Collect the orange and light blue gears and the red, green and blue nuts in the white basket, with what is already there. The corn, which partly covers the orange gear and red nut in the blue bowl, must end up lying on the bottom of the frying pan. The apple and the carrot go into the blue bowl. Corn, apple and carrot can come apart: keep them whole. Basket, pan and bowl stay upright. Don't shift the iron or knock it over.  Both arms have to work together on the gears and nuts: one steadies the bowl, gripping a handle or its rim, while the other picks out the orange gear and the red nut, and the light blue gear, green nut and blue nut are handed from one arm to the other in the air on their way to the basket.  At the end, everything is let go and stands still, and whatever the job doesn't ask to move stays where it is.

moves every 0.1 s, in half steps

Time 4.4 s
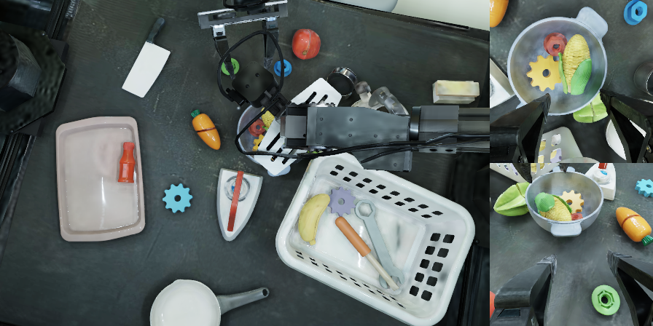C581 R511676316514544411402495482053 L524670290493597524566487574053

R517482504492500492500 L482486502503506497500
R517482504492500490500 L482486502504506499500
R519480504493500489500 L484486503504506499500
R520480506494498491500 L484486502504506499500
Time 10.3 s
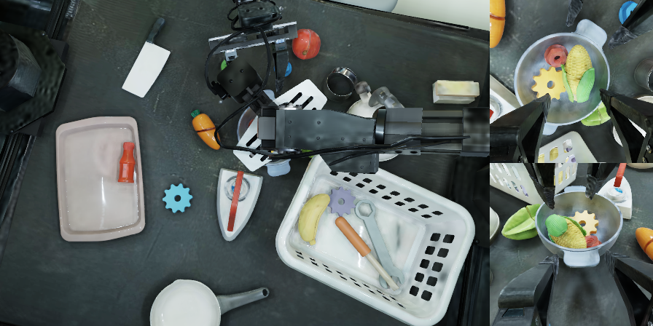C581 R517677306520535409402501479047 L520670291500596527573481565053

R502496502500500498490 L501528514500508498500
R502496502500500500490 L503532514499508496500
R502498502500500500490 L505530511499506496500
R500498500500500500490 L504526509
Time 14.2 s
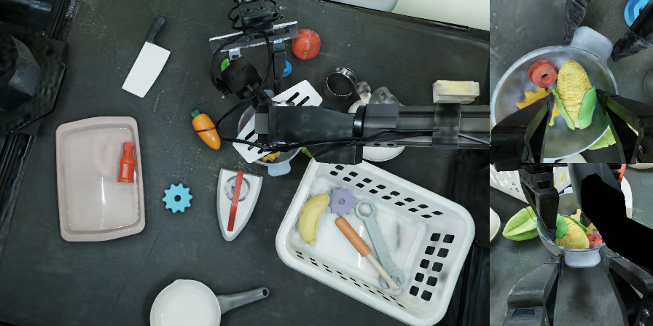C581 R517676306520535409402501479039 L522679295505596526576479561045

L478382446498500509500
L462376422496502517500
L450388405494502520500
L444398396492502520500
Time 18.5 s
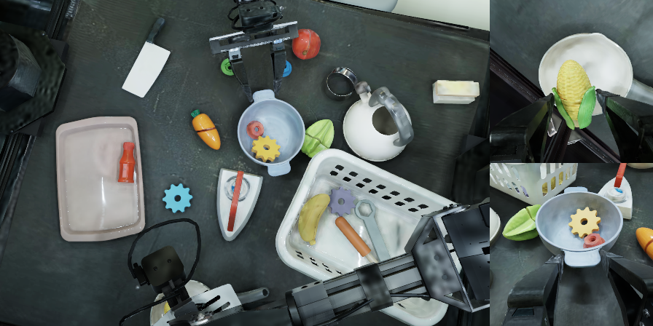C581 R517676306520535409402501479039 L480672212472596491584528547045

hold
hold
hold
hold
hold
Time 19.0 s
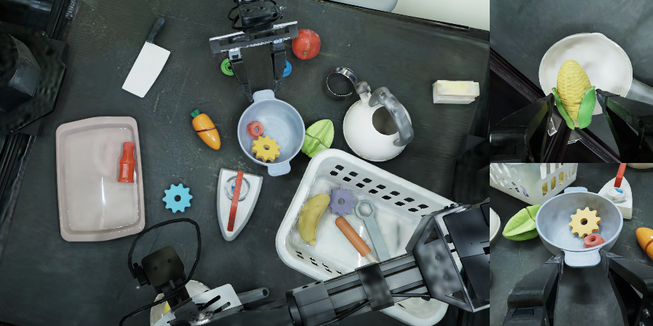C581 R517676306520535409402501479039 L480672212472596491584528547045

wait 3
L500512502
L500522502
L501526504
L501526504
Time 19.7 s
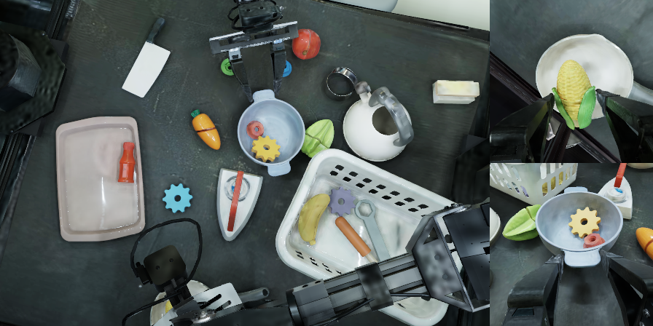C581 R517676306520535409402501479039 L480674212472596491584529547045

L501524506
L501526506
L502528508
L501528506
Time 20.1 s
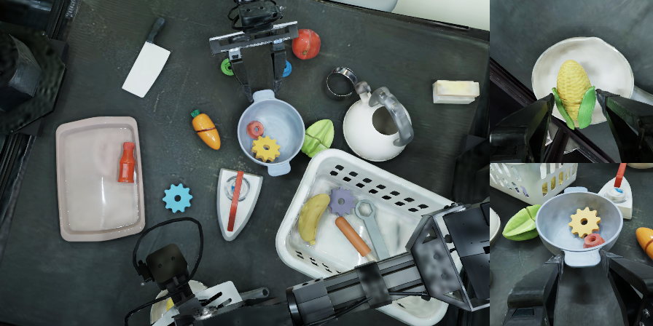C581 R517676306520535409402501479039 L480677213471595491584530546045

L501526506
L502522502
L502520502
L501520504
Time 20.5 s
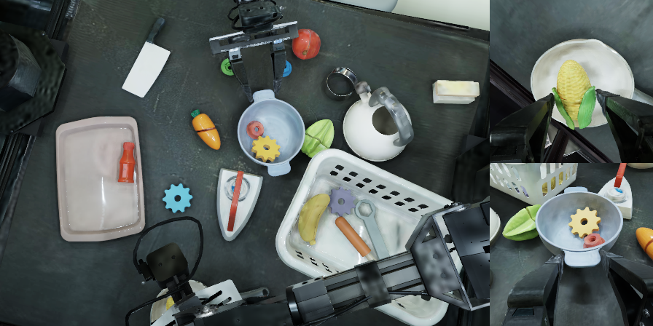C581 R517676306520535409402501479039 L480677213471595491583530546045

L502516502
L503518503
L503518503
L503516503
L502512502
L502508500
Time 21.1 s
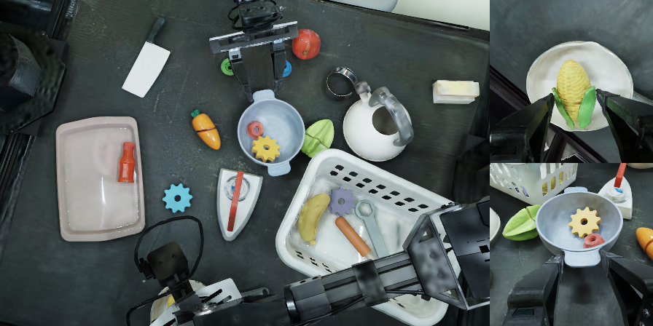C581 R517676306520535409402501479039 L480679213472596491584529546045

hold
hold
hold
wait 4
L500498500500500500514
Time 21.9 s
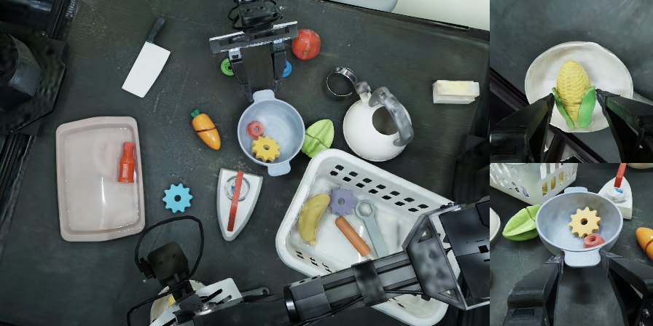C581 R517676306520535409402501479039 L480679213472596491584529547045

L500498498498500500511
L498498498500500500505
hold
hold
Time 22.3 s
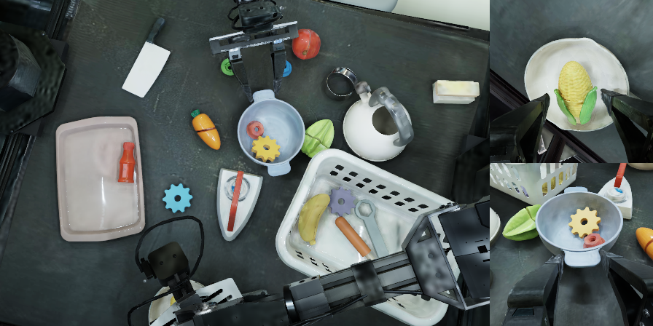C581 R517676306520535409402501479039 L481680213473596491584528547056

L498496498
L498450502
L499408506
L504402518502484502500
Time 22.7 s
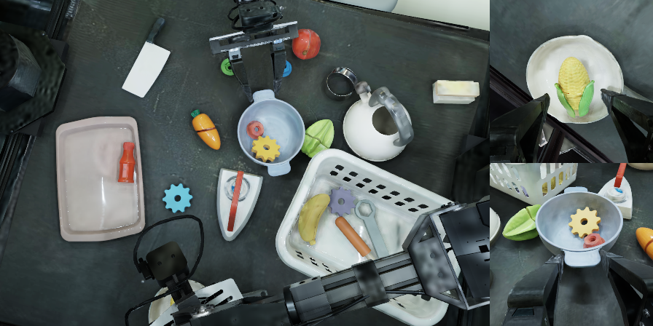C581 R517676306520535409402501479039 L482675214475597492584525548056

L506406527503468505500
L513422538505462505500
L516432546505462503500
L521440547504462501500
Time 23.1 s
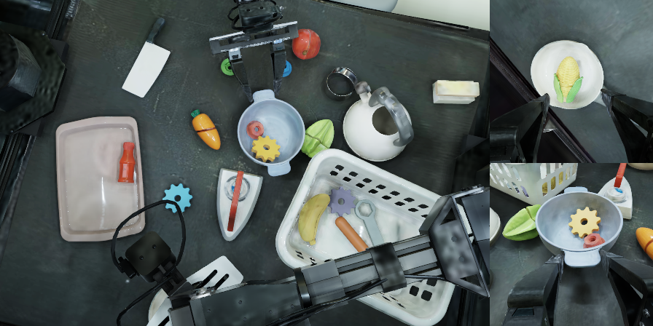C581 R517676306520535409402501479039 L484664220476597490569524568056

L525448546506460499500
L527448547506460501500
L527448545504460501500
L527448545504460501500
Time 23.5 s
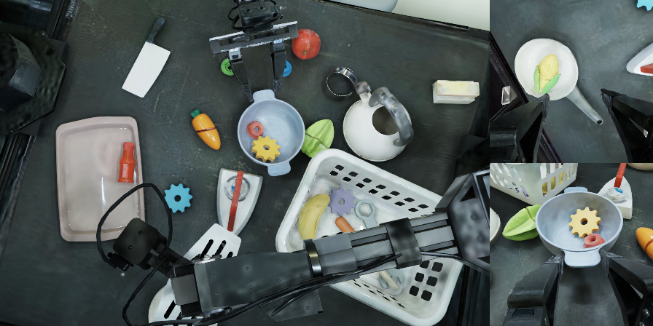C581 R517676306520535409402501479039 L488658229480597489548520585056

L527450547502462500500
L527450547502462502500
L529452547502460502500
L529452547500460502500
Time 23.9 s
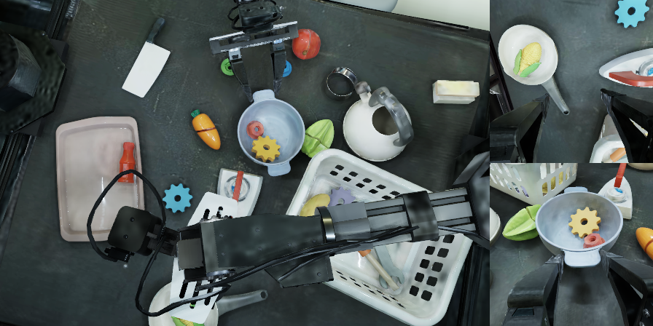C581 R517676306520535409402501479039 L492652237484598487524517596056

L528452545500460502500
L528452545501460504500
L528452543501460504500
L528452545499460504500
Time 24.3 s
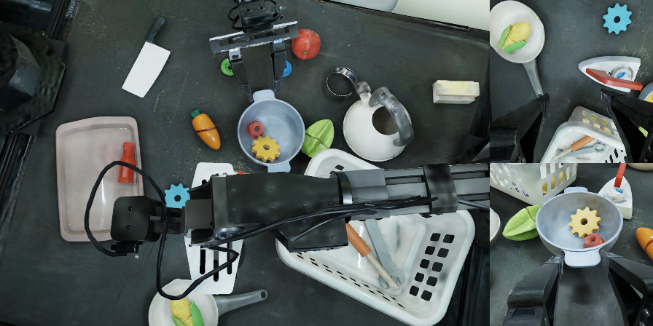C581 R517676306520535409402501479039 L496646244486598485501515599056

L528456545499460504500
L528454543497460505500
L528456543497462505500
L528456541497460507500
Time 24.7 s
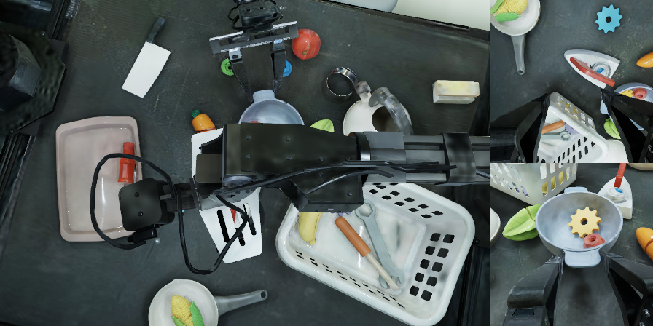C581 R517676306520535409402501479039 L501640254489598482471514595056

L526452541498460509500
L520464524497476507500
L510476506497490505500
L505486495
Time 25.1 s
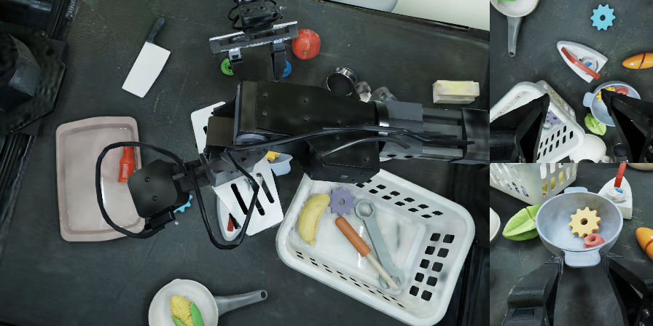C581 R517676306520535409402501479039 L503636259489597481459513590056

L504488491
L504488491
L505488493
L503492493
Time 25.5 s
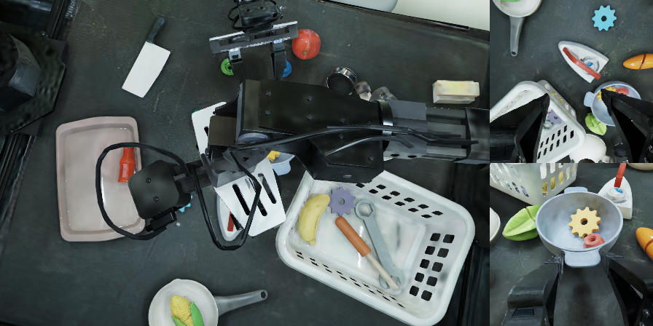C581 R517676306520535409402501479039 L504635259488597480458513590056

L501496496
L501498496
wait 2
L502502500
L501508506500496500500
L501514512500488502500
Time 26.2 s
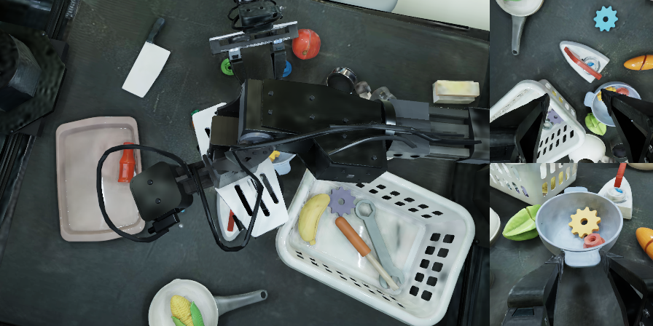C581 R517676306520535409402501479039 L504635259488597479455513588056

L501524522500484502500
L503534532499478504500
L504540544499476504500
L507544550499474506500
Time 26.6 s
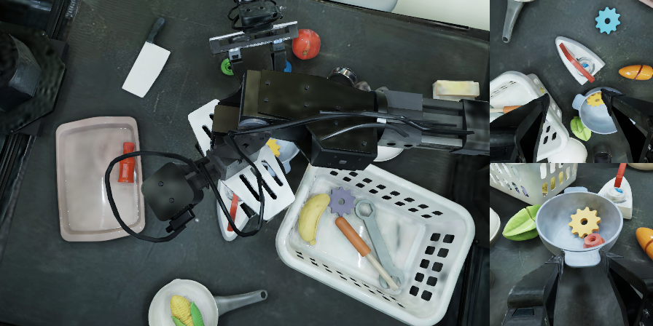C581 R517676306520535409402501479039 L505640263489597478441512580056

L509550551497470507500
L511554551497468507500
L516556554498466509500
L518558553498464509500
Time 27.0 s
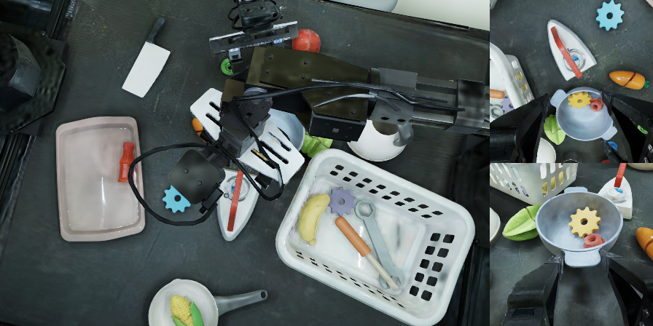C581 R517676306520535409402501479039 L507649271490596474423509563056

L522560554496466509500
L526560552496466511500
L527558549498468511500
L529554547498470511500
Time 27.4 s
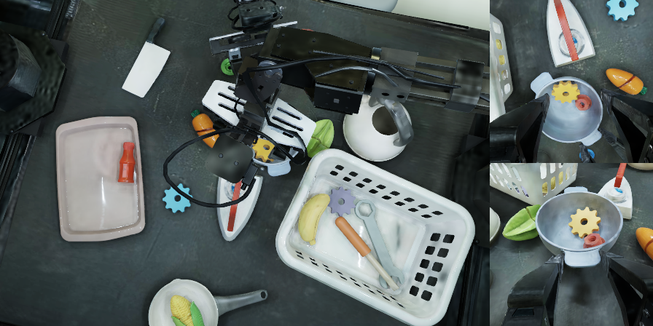C581 R517676306520535409402501479039 L512659280489595471409503542056

L530552542498472509500
L529548539498474509500
L528544535498478509500
L527540529497480507500
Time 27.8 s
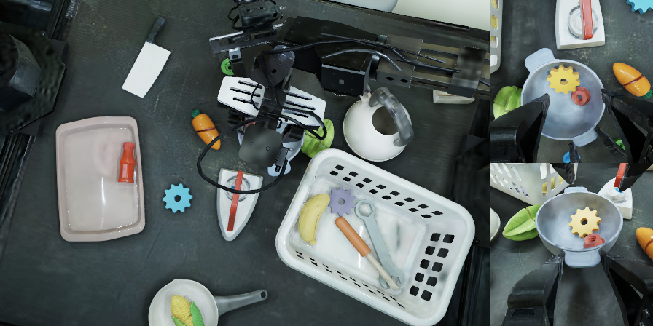C581 R517676306520535409402501479039 L516667286489594469403496524056

L524534523497486505500
L518526518499490504500
L515520513
L510512506
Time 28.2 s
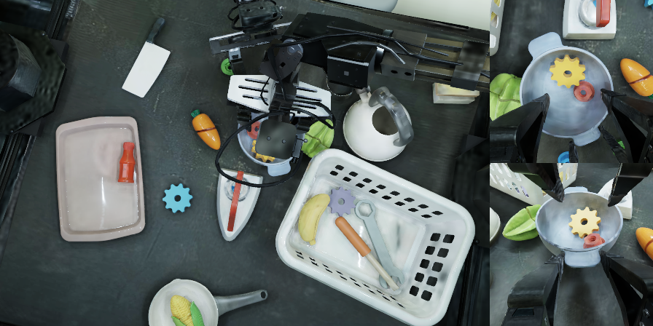C581 R517676306520535409402501479039 L518670288488594468402493517056

L507508503
L505506503
L505506505
L505506505
L505506503
L505506503
L504506501
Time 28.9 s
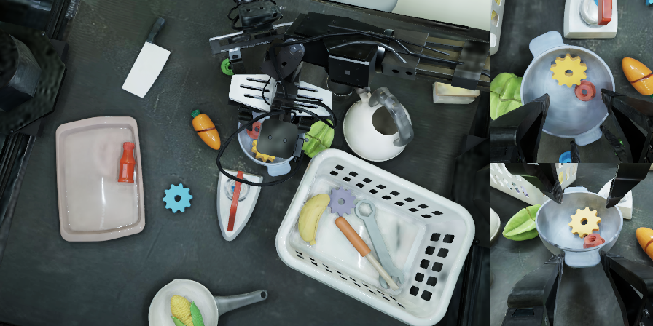C581 R517676306520535409402501479039 L519670289488594468402493517056

L502506502
L500504500
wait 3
L502504500
L500504502
hold
hold
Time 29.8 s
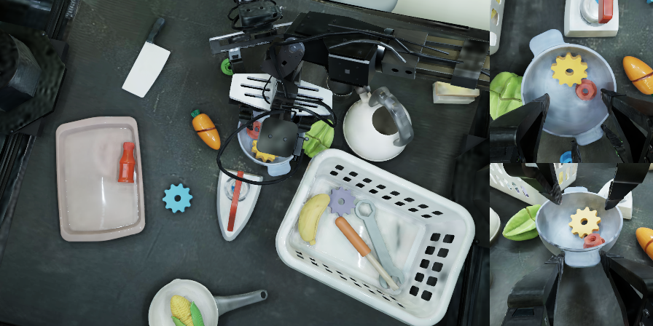C581 R517676306520535409402501479039 L519671289488594468402493518056

hold
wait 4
L502510489500496500504
L502520483500492500500
L502534479500494500500
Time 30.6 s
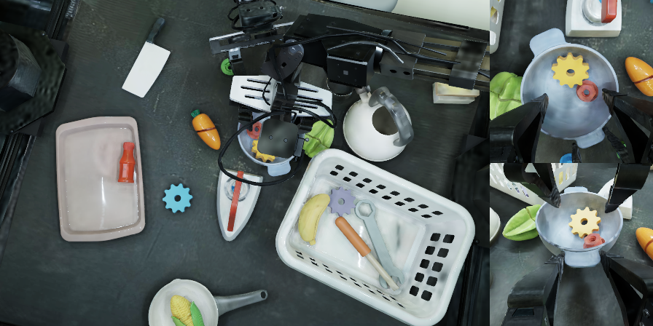C581 R517676306520535409402501479039 L519673289488594468402493516059

L499538476
L497536476
L498530480
L500524484
